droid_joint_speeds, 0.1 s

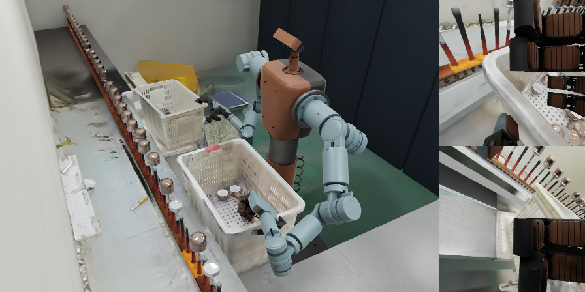R joints 88 -94 33 70 -96 -132 -39, 269 -422 272, 77 0 -64, 2 100 2, 145, tips -79 -43 124, -126 -204 91, -101 -217 86, -14 -82 62, 5 -92 53. L joints -124 -41 -78 48 -116 -128 -32, 364 421 285, 60 -3 -80, -3 -100 2, 62, tips -75 71 110, -84 143 115, -60 154 113, -12 82 61, 8 92 53. Camera 784 1241 1264, -28 -78 -56, -94 34 0

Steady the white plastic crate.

[0.00, 0.00, 0.00, 0.00, 0.00, 0.00, 0.00, 0.00, 0.000, 0.000, 0.000, 0.000, 0.000, 0.000, 0.000, 0.000, 0.000, 0.000, 0.000, 0.000, 0.000, 0.000, 0.000, -0.06, 0.05, 0.17, -0.02, -0.11, 0.06, 0.03, 0.56, 0.000, 0.000, 0.000, 0.000, 0.000, 0.000, 0.000, 0.000, 0.000, 0.000, 0.000, 0.000, 0.000, 0.000, 0.000]
